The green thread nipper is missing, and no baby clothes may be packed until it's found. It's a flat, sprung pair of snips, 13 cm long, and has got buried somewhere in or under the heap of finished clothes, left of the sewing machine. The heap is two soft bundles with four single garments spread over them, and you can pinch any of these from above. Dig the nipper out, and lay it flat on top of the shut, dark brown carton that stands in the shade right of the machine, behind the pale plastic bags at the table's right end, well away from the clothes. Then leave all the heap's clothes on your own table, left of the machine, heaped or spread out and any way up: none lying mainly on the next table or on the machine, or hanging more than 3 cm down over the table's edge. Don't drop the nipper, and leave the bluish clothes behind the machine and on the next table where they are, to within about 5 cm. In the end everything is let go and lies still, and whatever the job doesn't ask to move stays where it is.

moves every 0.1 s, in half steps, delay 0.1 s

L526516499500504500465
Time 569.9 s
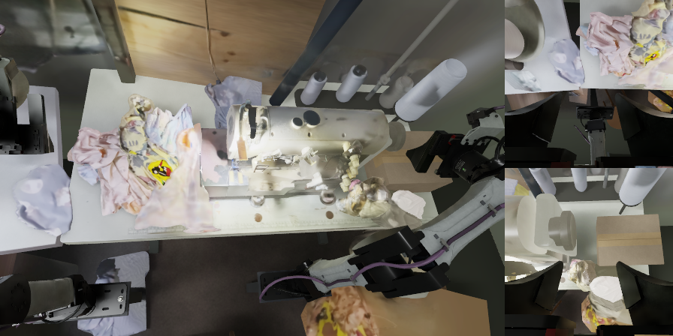C565 R632637332494555583600502507087 L412638315496588546600500509087

L551532498500506500465
L571542497502508500479
L553516499510504501500
L548508502514500504500
L552514505516500504500
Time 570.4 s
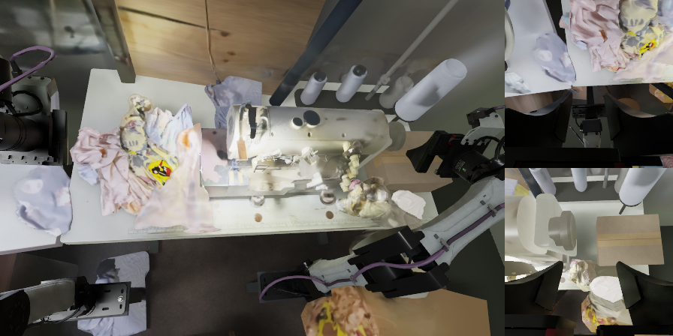C565 R632637332494555583600502507087 L422647313500591542600498503052

L568528503512504504500
L550518504510502501500
L545514510512498502500
L551518509514498500500
L566528504512502502500
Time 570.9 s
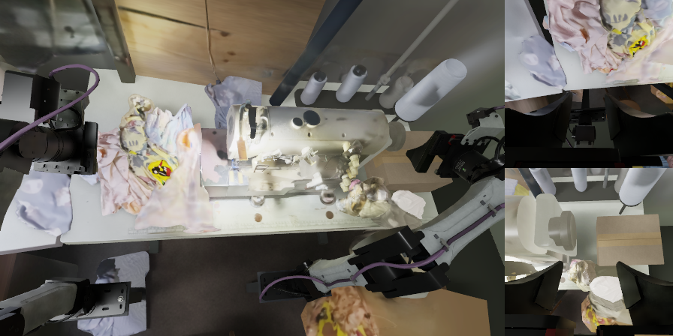C565 R632637332494555583600502507087 L434654313501590543600500498052

L550516504512502500500
L547514510514498500500
L553518509514498500500
L568526505512502500500
L552516507510500499500
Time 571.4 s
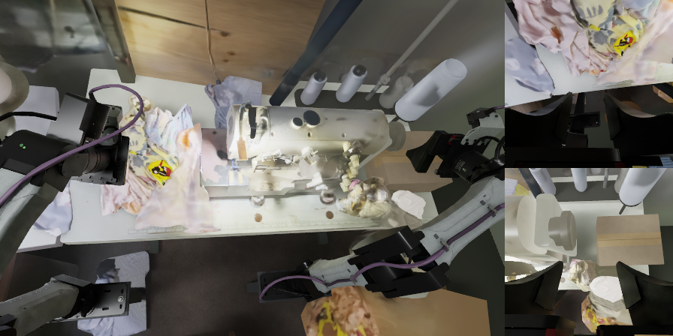C565 R632637332494555583600502507087 L447662312503590543600500492052

L547516510512498498500
L553522511512500500500
L567536509508502499500
L553524509508502499500
L553528515508500499500
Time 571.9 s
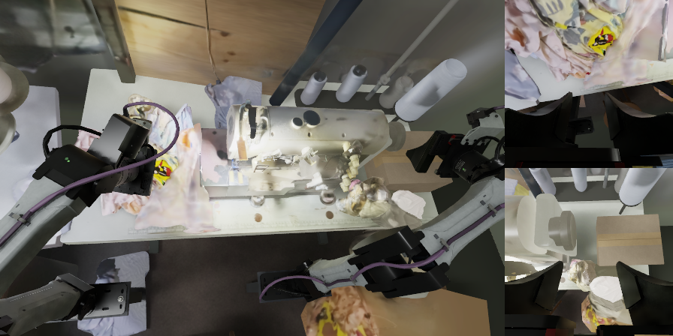C565 R632637332494555583600502507087 L459669311506589545599500487052

L557534513508500499500
L571544511506504499500
L553534511
L544538522506498499500
L541544529508498499500
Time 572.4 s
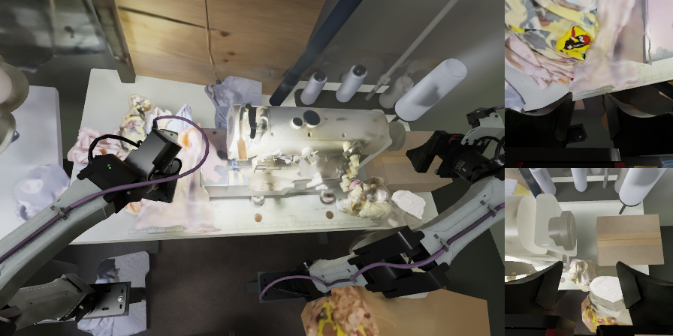C565 R632637332494555583600502507087 L470677311508589544598500482052

L544556532508500501500
L534556533506500501500
L523544537508498499500
L513532538508496497500
L510526534508498497500
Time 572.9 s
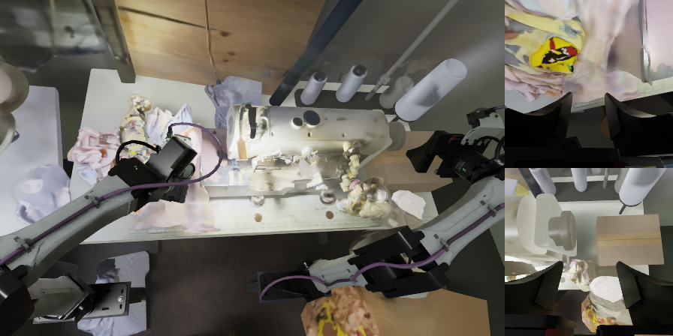C565 R632637332494555583600502507087 L476688315508589544598501481052

L506522529506498499500
L503520525506498501500
L501518522
L499518520
L497516520
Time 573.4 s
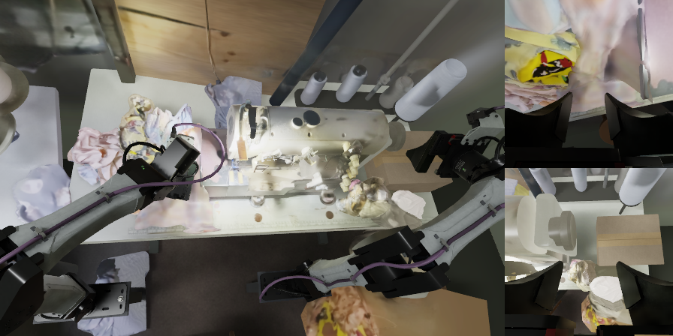C565 R632637332494555583600502507087 L478692318509588546598500482052

L495518520
L494514515
L495510511
L495504509
L495502509
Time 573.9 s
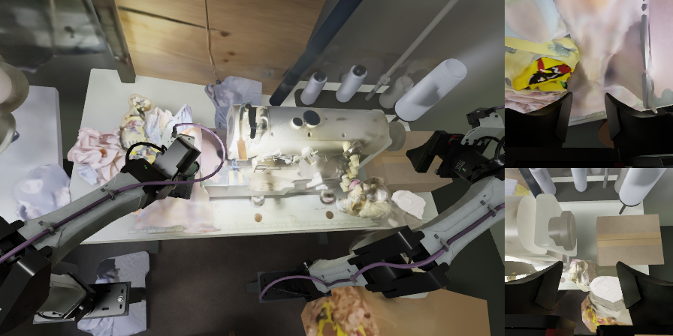C565 R632637332494555583600502507087 L478694320509588547598499482052

L493504507
L493502505
L496500501
hold
hold
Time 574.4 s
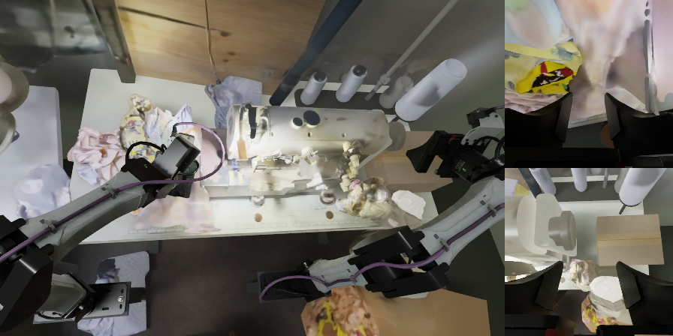C565 R632637332494555583600502507087 L478695321508588548598501482052

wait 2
L502506502
L501510506
L503512506
L503516508
L503516510
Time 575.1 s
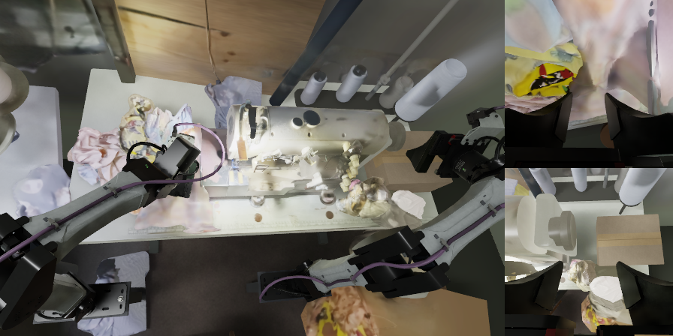C565 R632637332494555583600502507087 L478696321508588547598501482052

L503514510
L503514510
L505514511
L505514511
L505516511
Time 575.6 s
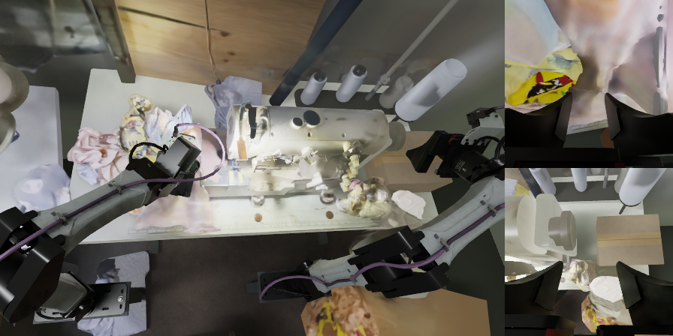C565 R632637332494555583600502507087 L478698323507588548598502482052

L500500500
L500500500
hold
hold
L500510498
L500520498
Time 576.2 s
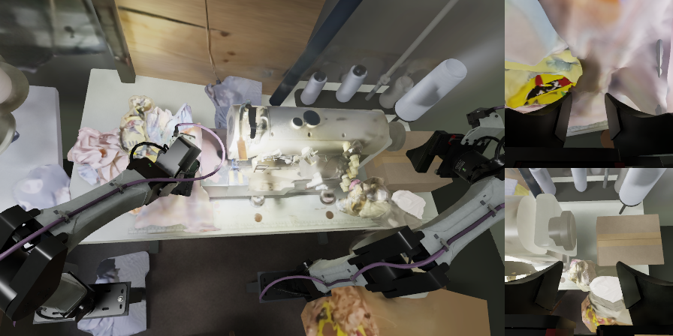C565 R632637332494555583600502507087 L478699323507587548598502482052

L500520498500500500460
L500516498498500500460
L507514495496500498463
L511512493495502495485
L513512492495502495486
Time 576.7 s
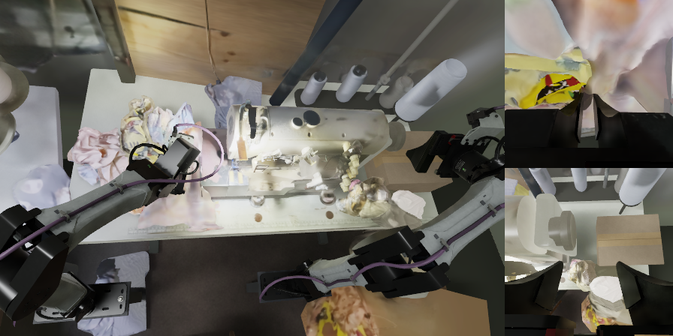C565 R632637332494555583600502507087 L476700324504586550598505483015

L513512492495502495486
L511512491495502495486
L504472497495502495490
L496434501495502495490
L491396505495502495490
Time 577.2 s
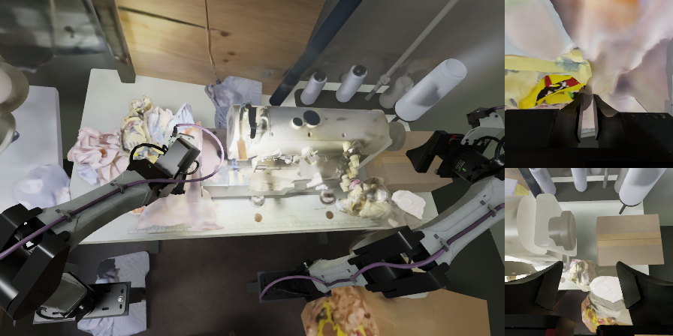C565 R632637332494555583600502507087 L476700324505587549598504483015

L485366510
L480348512
L475342507
L471338502
L468330512510502499490
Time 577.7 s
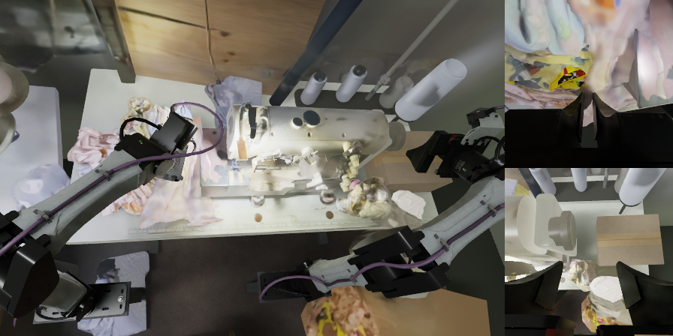C565 R632637332494555583600502507087 L476683326507590543598501483013

L464328514512500500490
L462340501506500503490
L466396484
L471452476493502507490
L474494468489502511490
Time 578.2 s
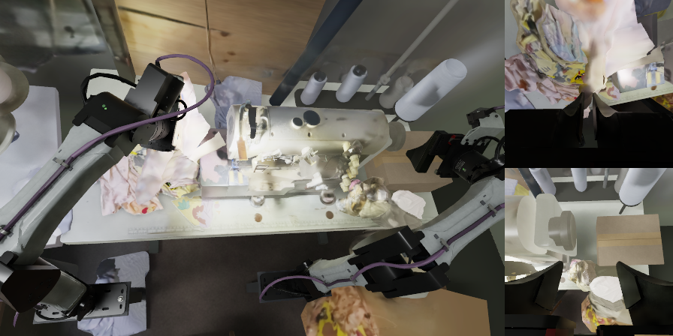C565 R632637332494555583600502507087 L473655333510585552599499484013

L481496475491502507490
L484490482495502505490
L486488486
L489486491
L493484495
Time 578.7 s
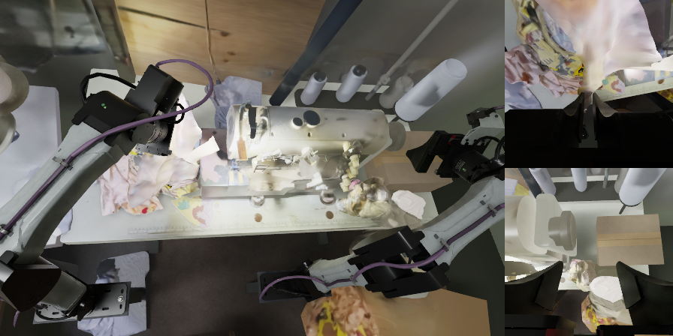C565 R632637332494555583600502507087 L471656330507588547599502483013

L496484499
L498486500
L500490500
L500492500
L500492500
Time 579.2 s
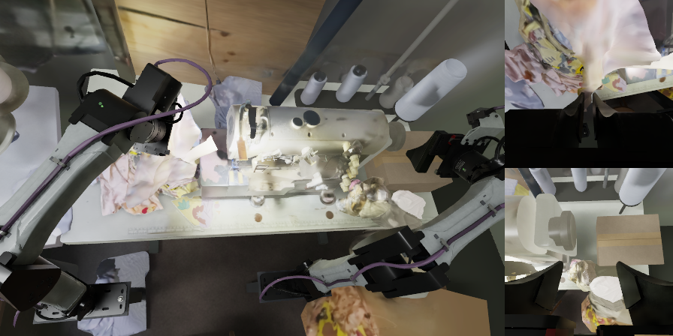C565 R632637332494555583600502507087 L470655329506588547598502482013

L500494500
L502494500
L502494500
L500494500
L502494500
L500494500
L502494500
L502496500
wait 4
L470474526510510503490
L441446553521522507490
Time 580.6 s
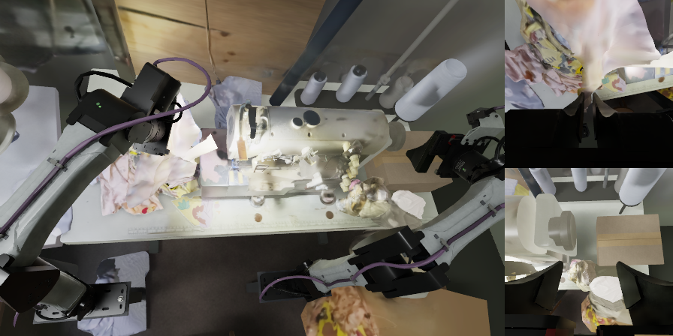C565 R632637332494555583600502507087 L470654329507588548598502482013

L418424576531532510490
L413420584535540513490
L435434582532544516490
L455450583530544518490
L474470575524540517490
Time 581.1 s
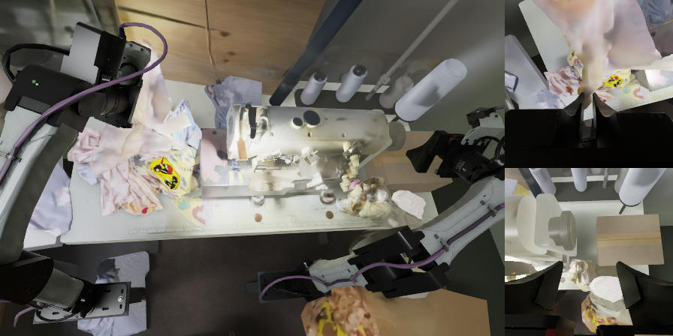C565 R632637332494555583600502507087 L452640342509579561595512471013

L483494589520538521490
L485512603517536524490
L489518599515532522490
L489520603515532524490
L488516607519532525490
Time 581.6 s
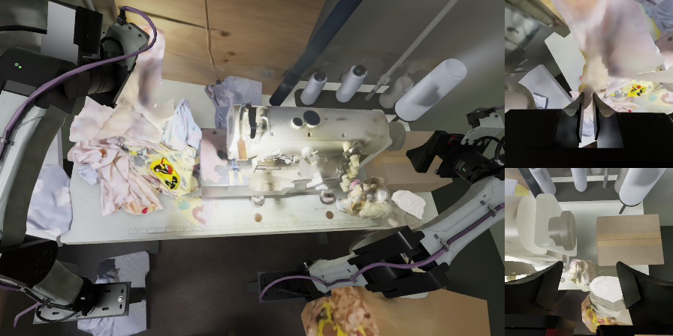C565 R632637332494555583600502507087 L446636354511573567585528456013

L491512602519528523490
L489518605519530525490
L488518611521530527490
L489516605519528525490
L488520607519528527490
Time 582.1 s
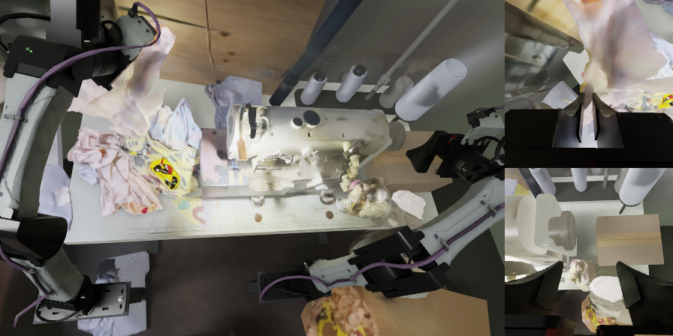C565 R632637332494555583600502507087 L443637368512568572572544447012

L488522611521530527490
L489520601519528525490
L489536603515528526490
L491544604513530528490
L495544588511526522490
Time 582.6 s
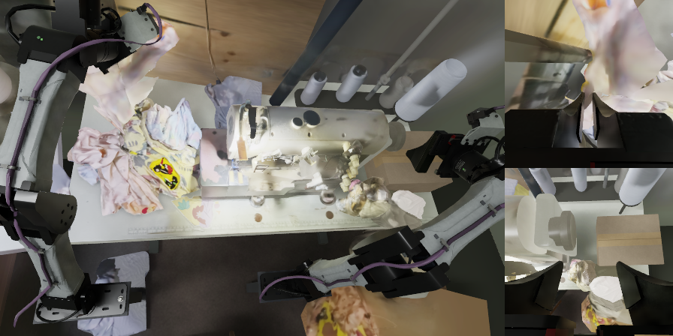C565 R632637332494555583600502507087 L439639383512564576556559442012

L498564580505526523490
L498576576501526522490
L503576573501524520490
L504592565496522518490
L505602557492520519490
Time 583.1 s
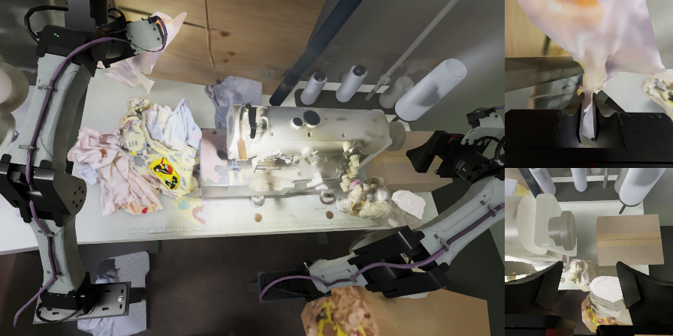C565 R632637332494555583600502507087 L438647393514565574539565435012

L505608555490518519490
L506616551488518519490
L506622545486516518490
L507622539486516516490
L508622535486514516490
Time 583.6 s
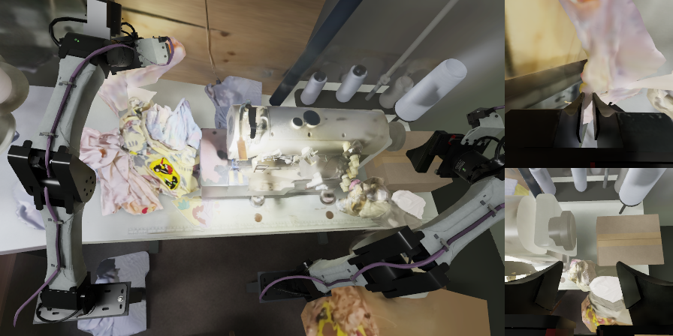C565 R632637332494555583600502507087 L438663399513572568526563427012

L506626531484512514490
L505616525484508512490
L504618519485506510490
L502610512487504508490
L503612506485502506490
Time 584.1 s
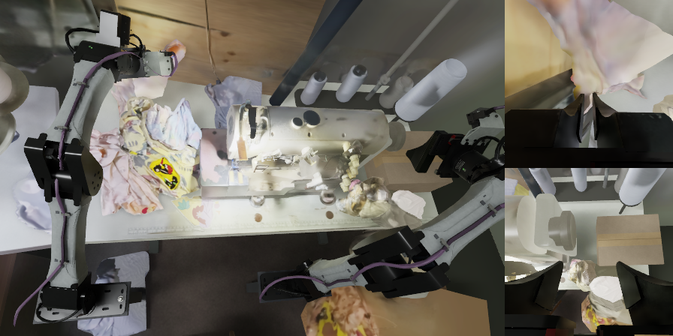C565 R632637332494555583600502507087 L438675403513576564518562423012

L503614504483500504490
L502620496479500503490
L501628494475500505490
L501632490475500505490
L500634488473500505490
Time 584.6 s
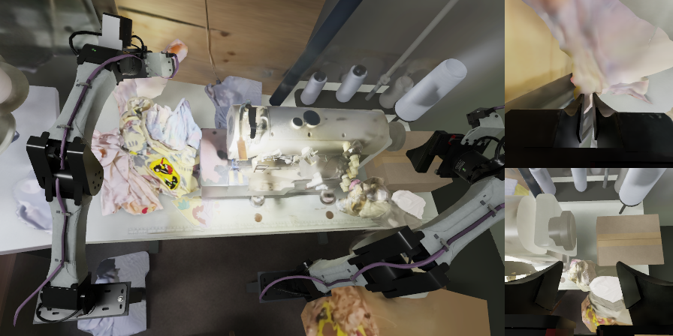C565 R632637332494555583600502507087 L439678405513575565517563424012

L500624486475500505490
L499608490479500503490
L499598492481500504490
L501596494483500504490
L501592494483500504490
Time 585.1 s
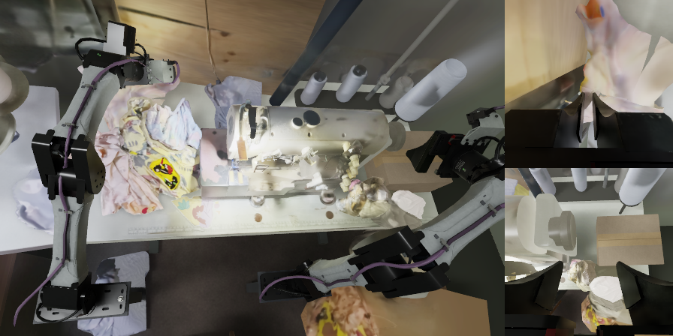C565 R632637332494555583600502507087 L438685404513578561516559421012

L501586494485500504490
L501580494485500504490
L501578494485500504490
L501578494485500504490
L501576494488500502490
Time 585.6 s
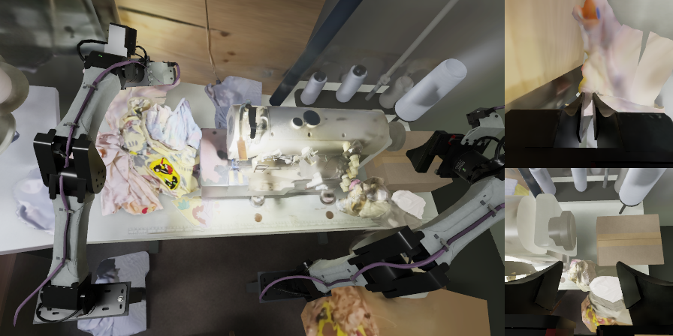C565 R632637332494555583600502507087 L438688404513579560516558420012

L501566494488500502490
L501540496494500501490
L502518500
L504504501
L504498501
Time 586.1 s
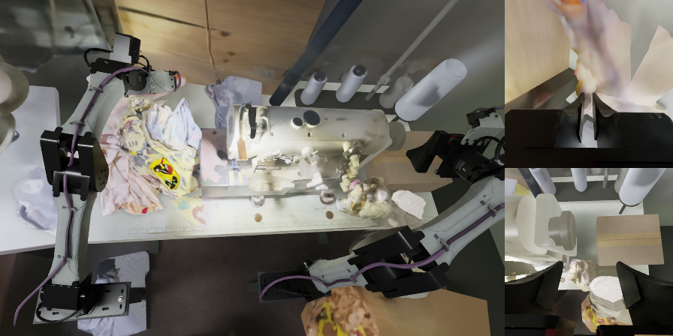C565 R632637332494555583600502507087 L438697403511583555516553417012

L504494501
L504492501
L502492500
L502492500
L502492500
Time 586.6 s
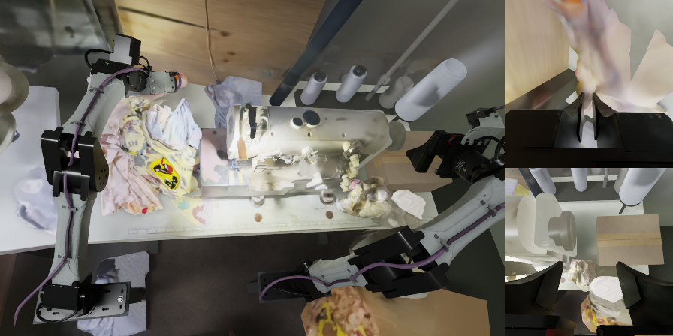C565 R632637332494555583600502507087 L438698403511583555516553417012

L502492500
L502492500
L502492500
L500494500
L500494500
L500494500
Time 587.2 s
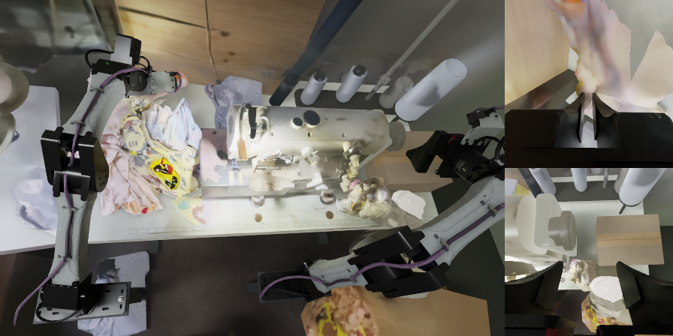C565 R632637332494555583600502507087 L438698403511583555516553417012

L500494500
L500494500
L500494500
L500494500
L500494500
L502512512
L505530525
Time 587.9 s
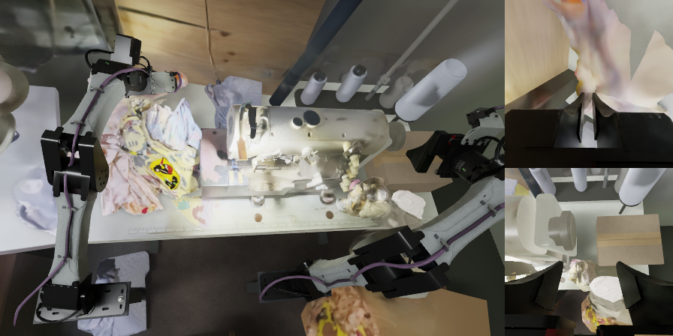C565 R632637332494555583600502507087 L438698403511583555516553417012

L505528525500500500529
L504536517498500502529
L500544500492500501523
L497540494490498501500
L497540494490498501500
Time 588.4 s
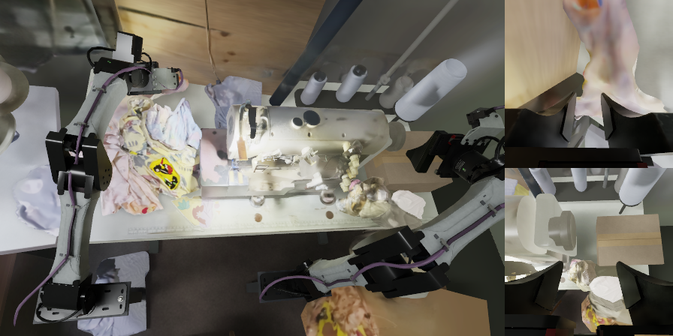C565 R632637332494555583600502507087 L439696407512580559516557419040

L497540496490498501500
L497536494492498501500
L497524494494498501500
L497506496
L491462473
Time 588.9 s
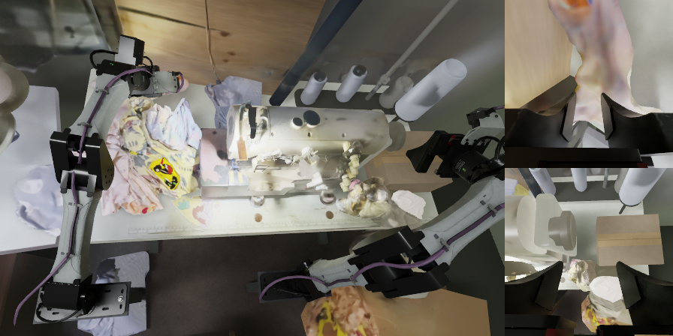C565 R632637332494555583600502507087 L439701407512582556516554417040

L486420450
L483384431498496498513
L485366458508496497513
L485346460513492494508
L485370448506484487500
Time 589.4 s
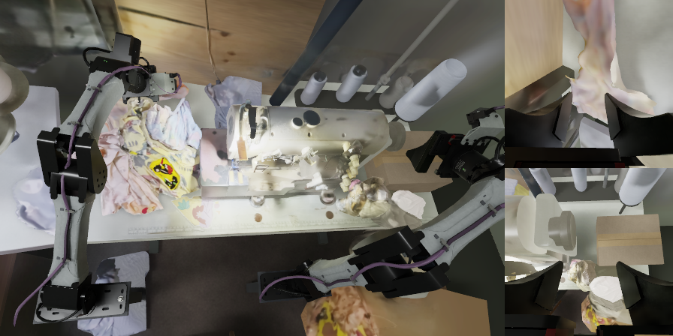C565 R632637332494555583600502507087 L439693399511585552516550415052

L483392427496476481500
L480400421491466473500
L478404419490460468500
L478408419488458464500
L482408417489456462500
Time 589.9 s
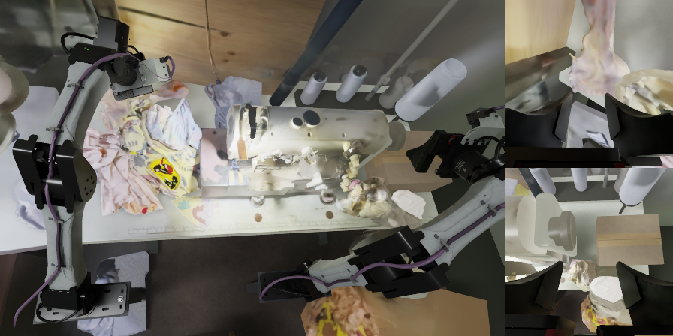C565 R632637332494555583600502507087 L436678388511586550534544417052

L487408416489454462500
L491402414493454463500
L492408408494452465500
L492416402494452467500
L494440392490450468500
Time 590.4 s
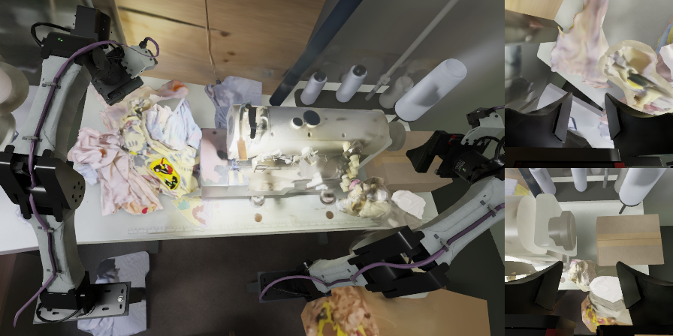C565 R632637332494555583600502507087 L433668374512588545562529427052

L494460392487448472500
L496472421491462479500
L496478423494462481500
L492482418494458485500
L491482428496464487500
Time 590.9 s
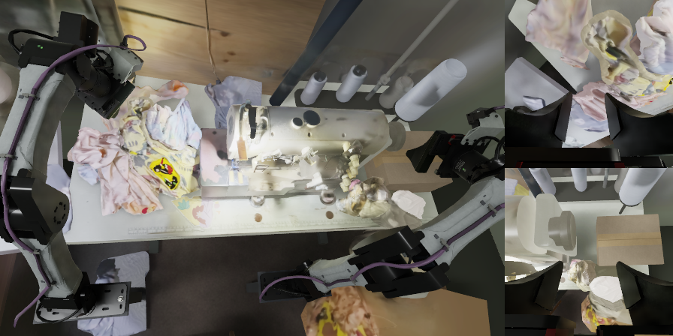C565 R632637332494555583600502507087 L433666358512591539581514443052

L489472432501460490500
L486476424499456490500
L485482431499462494500
L482480433501460494500
L483484425499456494500
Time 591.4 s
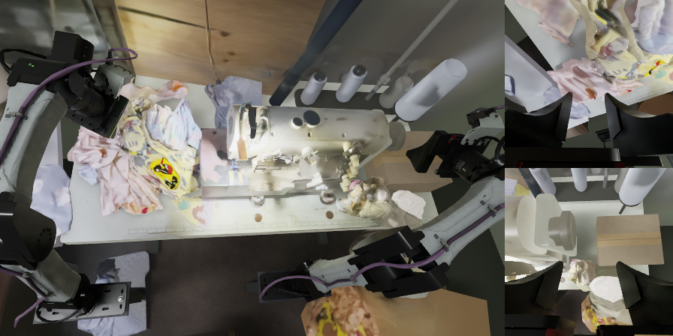C565 R632637332494555583600502507087 L434667343510594534592505461052

L483488431499462494500
L483500441499458494500
L484516450499456494500
L485516462499464496500
L485518490506470499500
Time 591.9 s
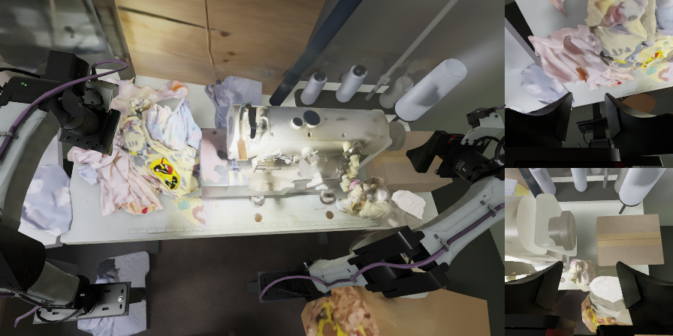C565 R632637332494555583600502507087 L433670330507596527598499481052

L486514512512476502500
L488518517514480502500
L488516519514482502500
L490512519514486502500
L490508519514488504500
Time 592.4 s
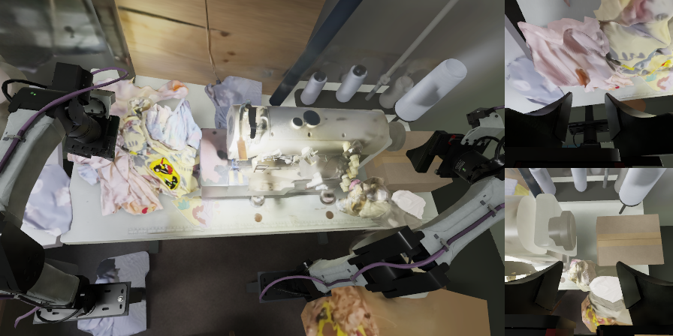C565 R632637332494555583600502507087 L433677330504596527600498492052

L488508517512488504500
L490508515510490503500
L490512513508490503500
L491514511508490503500
L491512509506492503500
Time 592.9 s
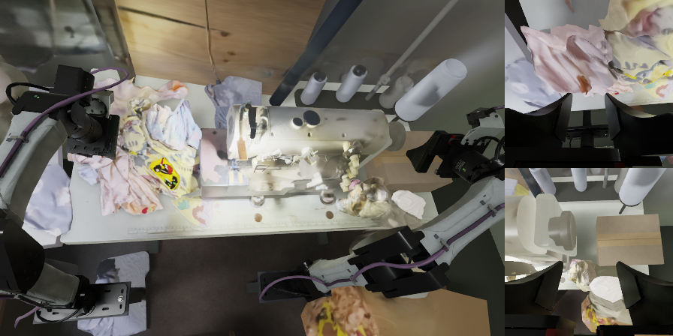C565 R632637332494555583600502507087 L432679332503596529600498497052

L491508507506494503500
L491504509506494503500
L491504507506496503500
L491504505506496503500
L491504505504496502500
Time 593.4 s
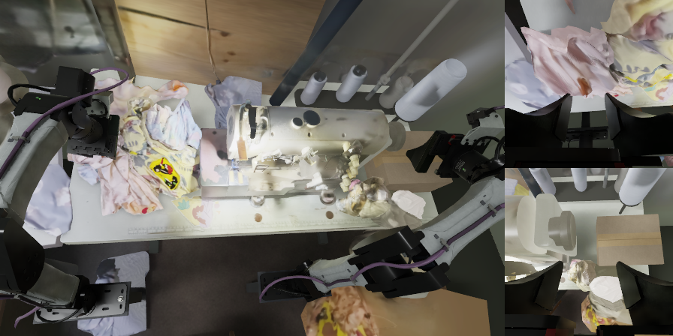C565 R632637332494555583600502507087 L432680332502595530600499498052

L494502503
L496496503
L496498501
L496498499
L498496500
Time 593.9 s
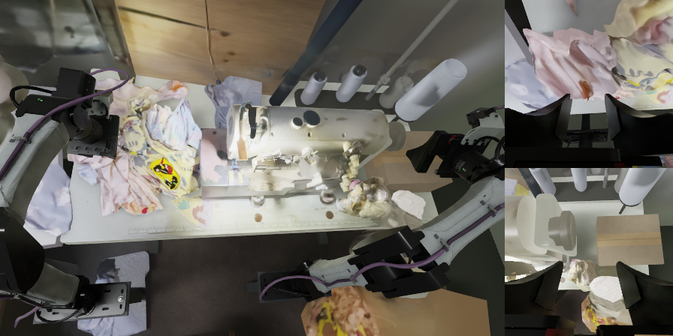C565 R632637332494555583600502507087 L431681333501595531600500499052

L498494500
L498494500
L498494500
L500496500
L500496500
L500496500
L500496500
L500496500
L500496500
L500496500
L500496500
L502496500
L502496500
L502496498
L502502502
L501508504
L501514504
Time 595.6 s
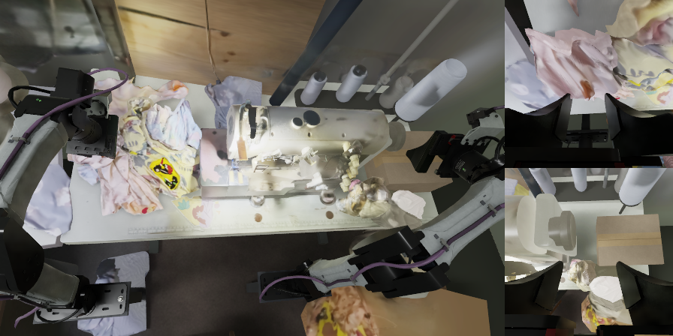C565 R632637332494555583600502507087 L431680333500595532600500500052

L501518506
L501524508
L501528506
L501532506
L501534508
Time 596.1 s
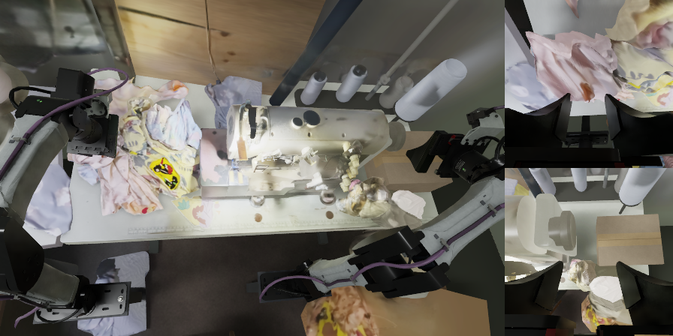C565 R632637332494555583600502507087 L431681334500594533600500500052

L501536508
L501538508
L501542508
L501542508
L501546510
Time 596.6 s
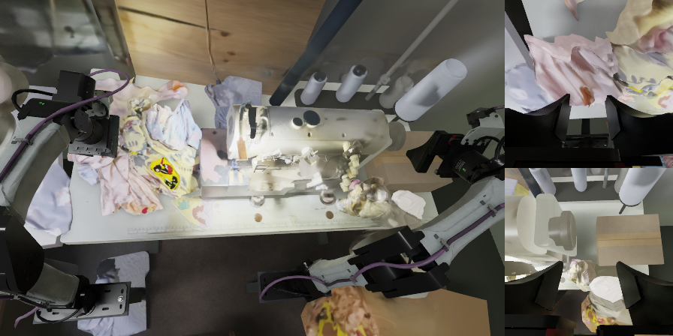C565 R632637332494555583600502507087 L431683335500594534600500500052

L501550510
L501550508494500499500
L501552508494500499500
L501550508494500499500
L501548508494500499500
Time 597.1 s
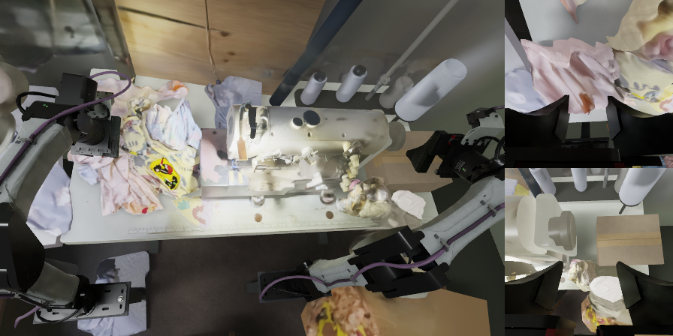C565 R632637332494555583600502507087 L431685336500594535600500500052

L501552510492500499500
L500500500500500500500
L500500500
hold
hold
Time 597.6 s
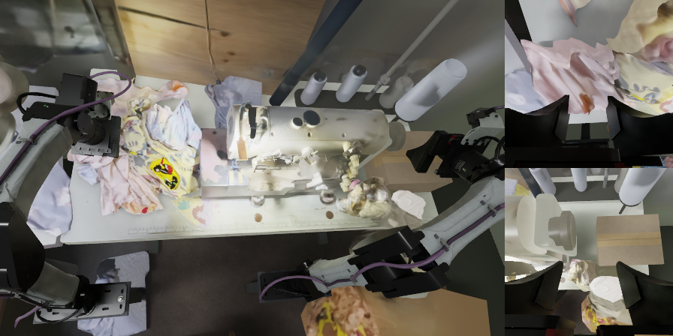C565 R632637332494555583600502507087 L431685336500593536600500500052

L500514500
L500524500
L500524500500500500460
L500522500498500500460
L500522500498500500463
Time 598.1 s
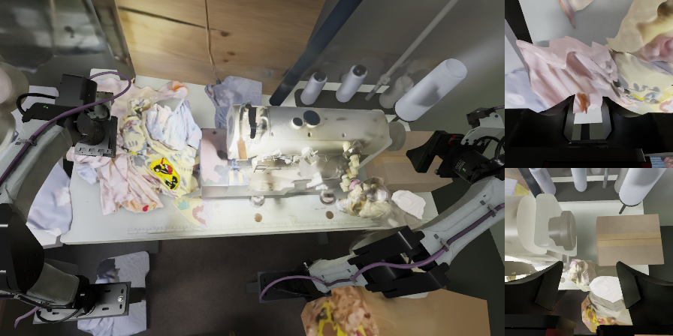C565 R632637332494555583600502507087 L431685336500593536600499500026

L500522500496500499487
L500522498496500499491
L500522498496500499492
L500520498496500499492
L497482508502500500492
